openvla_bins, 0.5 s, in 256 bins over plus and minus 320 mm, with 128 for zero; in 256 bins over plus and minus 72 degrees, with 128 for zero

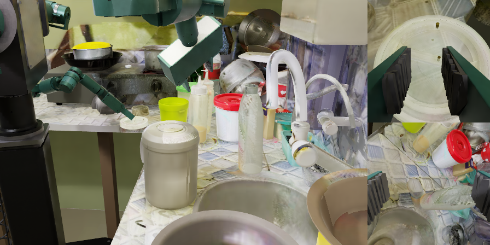R 36 -120 833, 15 35 93, 75 -65 13, 73. L -240 -32 1414, 64 56 53, 43 31 -85, 26. Camera 503, 0 -94 -35

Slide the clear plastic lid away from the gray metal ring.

128 128 128 128 128 128 230 126 129 126 128 128 128 79
